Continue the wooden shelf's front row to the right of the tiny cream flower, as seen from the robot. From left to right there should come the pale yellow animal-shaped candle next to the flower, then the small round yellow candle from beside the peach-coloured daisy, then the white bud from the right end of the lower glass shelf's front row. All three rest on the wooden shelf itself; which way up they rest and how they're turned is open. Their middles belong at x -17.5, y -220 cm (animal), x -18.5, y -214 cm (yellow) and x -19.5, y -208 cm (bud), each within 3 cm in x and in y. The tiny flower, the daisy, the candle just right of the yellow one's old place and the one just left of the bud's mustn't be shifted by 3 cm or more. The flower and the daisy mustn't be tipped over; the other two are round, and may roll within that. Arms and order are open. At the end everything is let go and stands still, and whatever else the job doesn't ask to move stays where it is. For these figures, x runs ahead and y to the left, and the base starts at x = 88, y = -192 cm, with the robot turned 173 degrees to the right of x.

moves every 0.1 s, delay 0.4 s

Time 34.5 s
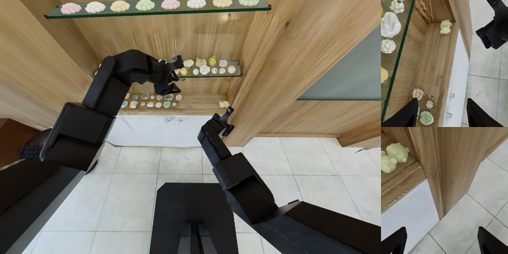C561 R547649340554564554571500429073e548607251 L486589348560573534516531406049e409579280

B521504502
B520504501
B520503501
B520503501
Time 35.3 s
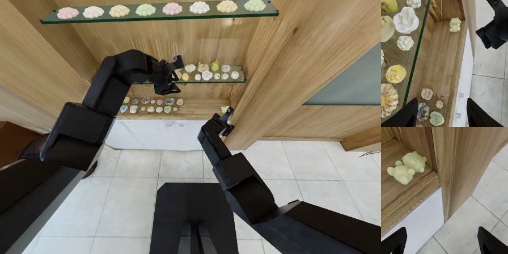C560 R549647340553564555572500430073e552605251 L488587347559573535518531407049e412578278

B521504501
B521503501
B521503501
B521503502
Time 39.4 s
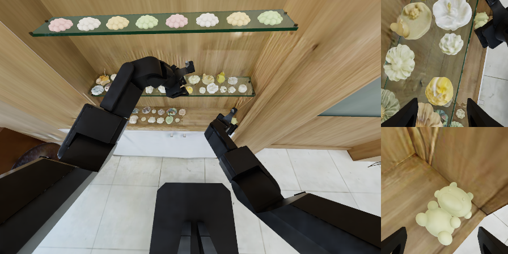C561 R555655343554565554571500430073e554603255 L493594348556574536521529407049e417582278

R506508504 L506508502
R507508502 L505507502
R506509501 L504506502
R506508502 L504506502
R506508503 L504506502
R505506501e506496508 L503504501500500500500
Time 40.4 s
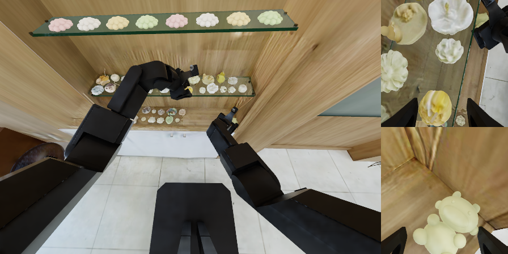C561 R557659346553565554571501429073e555602258 L497598349557574536521529407049e420583279

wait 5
R499501500500501500494 L500499500501500500494
R499501500500501500494 L500500500501500500494
R500501500500501501489 L500499499500501500489
R498499501500500501489 L499500499500500500489
R499499501500500500489 L499500500500500500489
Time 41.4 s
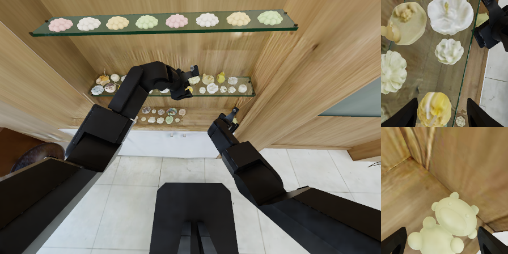C561 R558659346554564554571500430071e557602259 L497599349557574536521529407047e420583279

R499499501501500500489 L500500499500500500489
R499499501501500501494 L499500500500500500489
R499499500500500501494 L500500499500500500489
R500499500500500500494 L499500500500500500494
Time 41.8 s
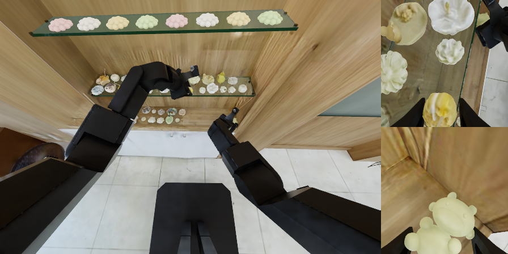C561 R559660346554564554571499429059e557602259 L497599349557574536521530407031e420583279

R500500500500500500505 L500500500500500500494
R492488498500498500500 L499498500500500500494
R484474496500496500500 L499494499500500500505
R485475500503495500500 L499494500
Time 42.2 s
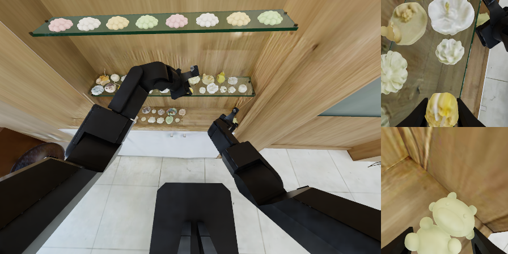C561 R559660346554564554571499429058e557602259 L497599349557574536521530407028e420583279

R481486499503490500500 L499490499
R478496495500484499500 L498487499
R471499493500480498500 L497484499
R468499494501480499500 L495483498
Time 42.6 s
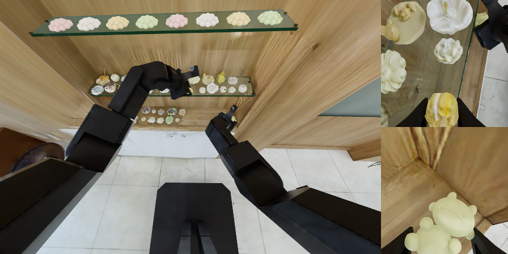C561 R552652347551565557574501432058e557602258 L497599349556575535521529406028e420583279

R468498496501480499500 L494484497
R469498496501480499500 L494484496502500498500
R470500495501481499500 L494486495503499496500
R470500494500481499500 L493488495503497496500
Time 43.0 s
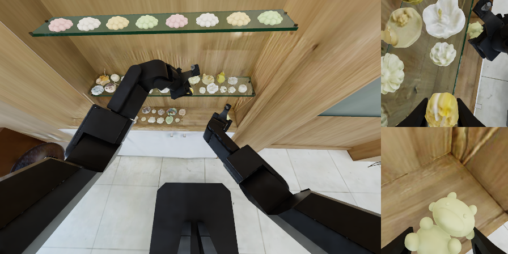C561 R541652346537565566587500451058e561602256 L497596346556575534519528406028e420583278

R469501493500481499500 L493493492502497496500
R470500495501481499500 L494493492503498496500
R469500495500481499500 L494493492503498496500
R469499496500480499500 L494493492503498495500
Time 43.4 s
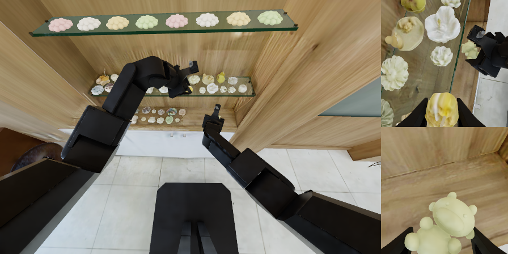C561 R528651346517565574597501477058e564602256 L496592344559573536521529407028e418583276

R470497498501480499500 L494494492503498495500
R471495501502481499500 L493496493503497496500
R470496500501481499500 L494495493503497496500
R470500498500481499500 L494495492503498496500
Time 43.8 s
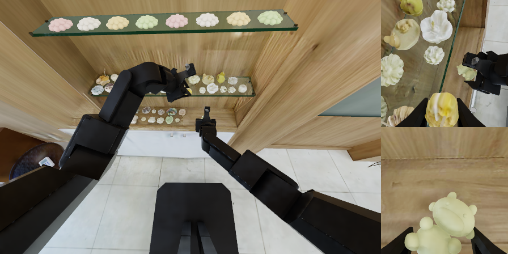C561 R513653343496566575600501505058e567601258 L496591340563568537524529407028e416586271

R475503499500483499500 L493495493503498497500
R482507500500486498500 L493495494502497497500
R490510500500490498500 L494495497502498498500
R494514500499495498500 L495495498502498498500
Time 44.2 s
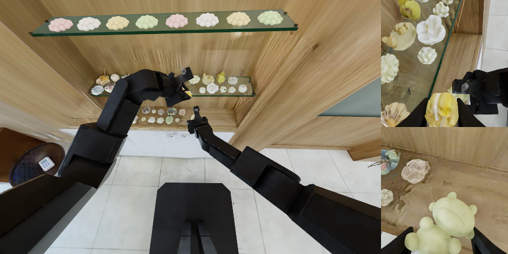C561 R498650343473563573594502533058e568599262 L496591336566563540527529408028e415589266

R498516500499498498500 L494495500502498499500
R497516500 L494496499
R495513499 L495496501502498499500
R496511500 L495496501
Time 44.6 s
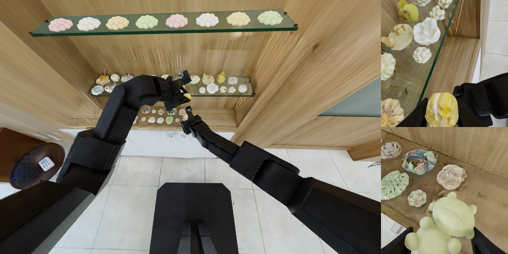C561 R492652343463563568588500547058e567597266 L495590333568561542530529409028e415591262

R498510500 L495497500
R498510501499499499500 L495496501
R497510500 L495496501
R498507501 L495496502502499499500
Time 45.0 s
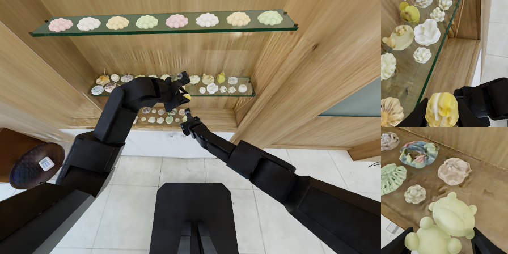C561 R490656344463563568588500548058e564596267 L495590332568560543531529410028e414592261

R499505499 L495497502
R500503499 L494497503
R500502499 L494497503
R500502499 L496497502
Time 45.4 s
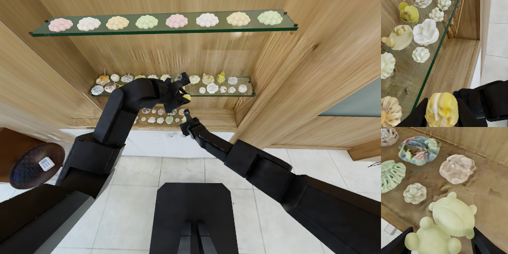C561 R489659344463564567587500548058e562596268 L495590331569559543531529410028e414592260

R500502499 L498498501
hold
hold
hold
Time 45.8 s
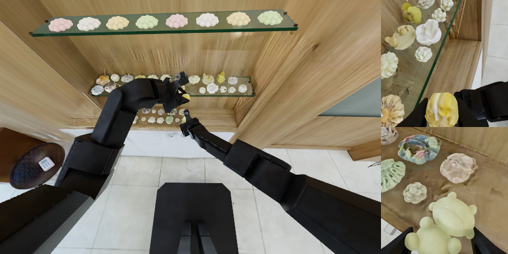C561 R489659344463564567587500548058e562596268 L494590332568558544532530410028e414592259

hold
R500500500500499500515
R500500500500499500515
R502500501500500500511
R502501500
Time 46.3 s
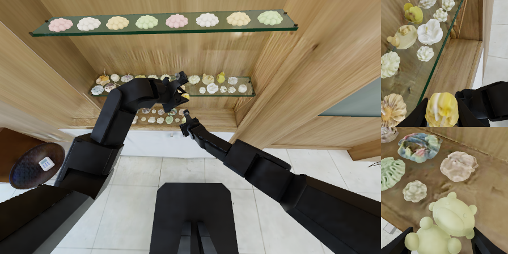C561 R489659344463564567587500549058e562596268 L494589332568558544532530410028e414592259

R502501500
R502501500
hold
R507491490
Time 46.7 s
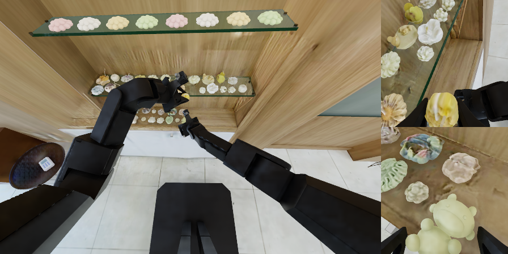C561 R489659344462564567587500549072e563596268 L494589332568558544532530410028e414592259

R513481481
R513471478
R514474475501500502500
R515473477502501502500
R518471479502502501500
R524474483502504501500
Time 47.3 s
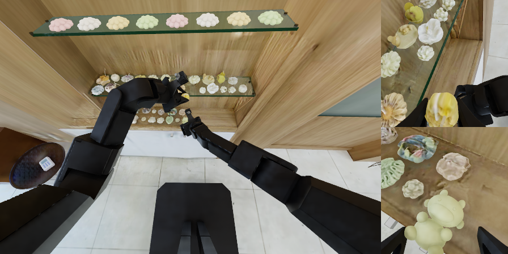C561 R494654340464565567588499548072e569597266 L494589332568558544532530410028e414592259

R526476487503506501500
R530478489502507500500
R531479490502507501500
R532479491503507501500e520500477
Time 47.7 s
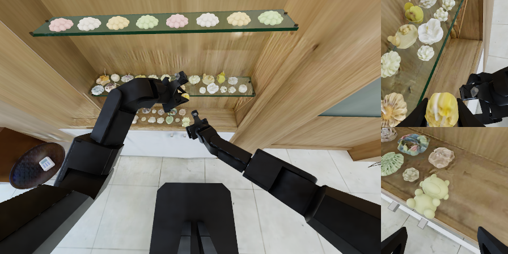C561 R503646333467565569589498545072e579597259 L494589332568558544532530410028e414592259

R532481491502508500500e519500477
R531480491501508500500 L501514499499497501500
R530476493502507500500 L502528499498494503500
R532473495503508500500 L506537495496495502500
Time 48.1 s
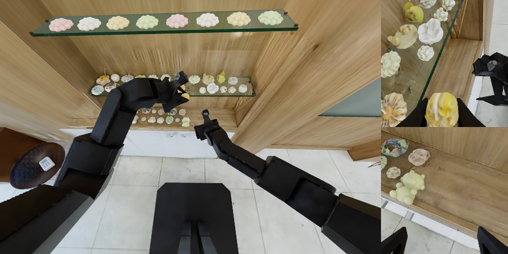C561 R516639330476563573594495535072e588597252 L494589332568558544532530410028e414593258

R527471496503508500500 L511536495497495501500
R521467497503507500500 L509539496496494502500
R518464499504506501500 L510541493495495502500
R515460502504506501500 L511542494496496502500
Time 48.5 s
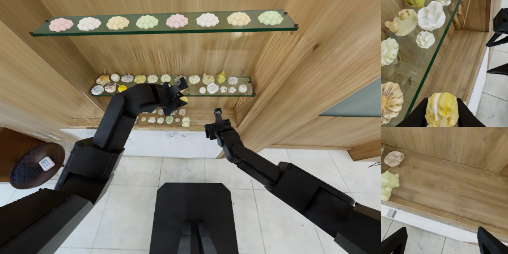C561 R529632328487563576597493523072e594596247 L492597332562561549537532413028e415595255

R514459504504507500500 L512542494496495502500
R508457505504506500500e498499505 L511543493495495502500
R508454509505506500500e496499509 L514542493495496502500
R508454509505507502500 L512542496496495503500
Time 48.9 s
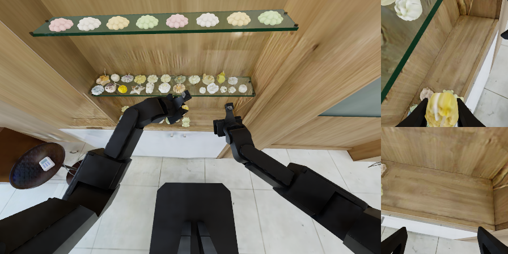C561 R538622327496563578599491512072e598594246 L492611333554564555545533417028e419599249

R504455507506507501500 L514542497496495502500
R504454508506506501500 L517541501495496502500
R504457508504505502500 L519539508495496502500
R508456509505506501500 L521535513496495502500
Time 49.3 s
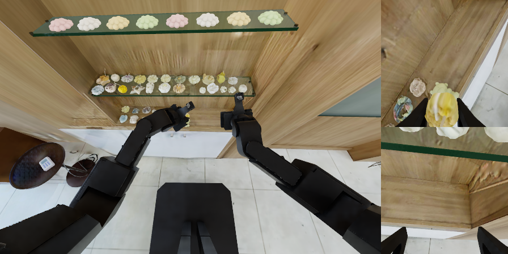C561 R544609329507561579599488501072e599592249 L493626333546567558551534421028e424602245

R508459510504504501500 L521530518497496502500
R506465509503502502500 L521526518497497502500
R507470508503502501500e496498507 L517524516497497502500
R506476506503502500500e495502503 L516519511497499501500
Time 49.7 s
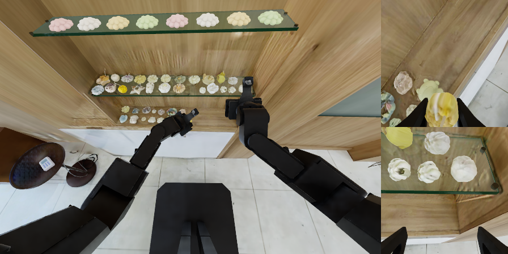C561 R548594332516558580599486491072e598590255 L497640336538571559557532425028e431604246

R503490506500502502500 L513517506
R500498507 L511514505
R501501508499500502500 L509513504
R502503506 L510511503
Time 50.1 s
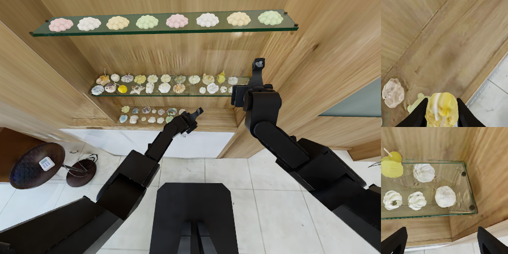C561 R551585336519557580598486487072e598588259 L501648342534573560561532427028e438604251

R503502506499501500500e495504498 L511508503
R502502506e494505498 L511507503
R501504505498501501500 L511506503
R501506504 L510506503
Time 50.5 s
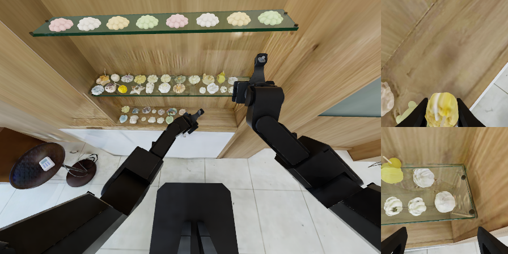C561 R551584338517558580598488487072e597588260 L502654344533574559561531427028e441603255

R502504503 L509505502
R502502502 L509502501
L509500501
L510498501
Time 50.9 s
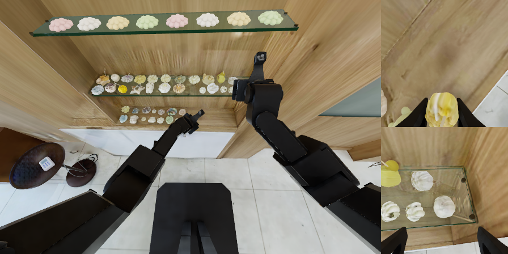C561 R552585340518559579598488487072e596589260 L503657345533574559561531427028e442603256

L510498501
L510498501
L509498501
L507498501
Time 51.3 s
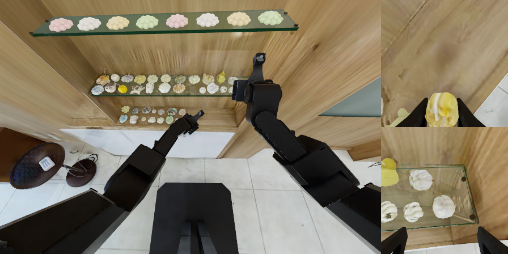C561 R552586340518560578598488487072e596589260 L503658345533574559561531427028e442602257

L503499500
hold
hold
hold
R499500500500500501494 L500500500500500500515
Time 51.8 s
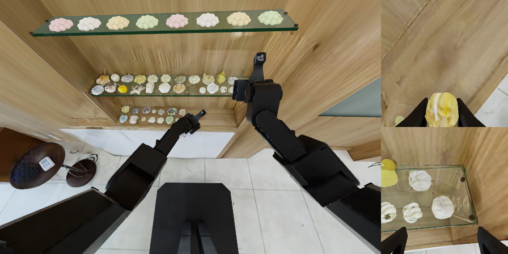C561 R552586340518559578598488487072e596589260 L505657346534574558560531426028e443602258

R499500500500500501494 L500500500500500500515
R500499500500500500489 L500500500500500500510
R500499500500500500489
R500500500500500500489
R500500499500500500489
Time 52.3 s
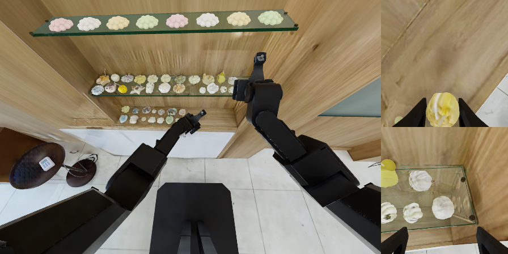C561 R552586341517560578598488487068e596589260 L505657346534574558560531426036e443602258

R500500499500500500490
R500499500500500500494
hold
hold
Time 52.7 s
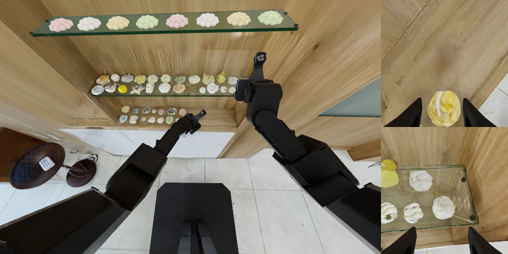C561 R552586341517560578598488487048e596589260 L505657346534574558560531426041e443602258

hold
hold
R501505504497501501500 L495489492
R502510508494501501500 L491477484
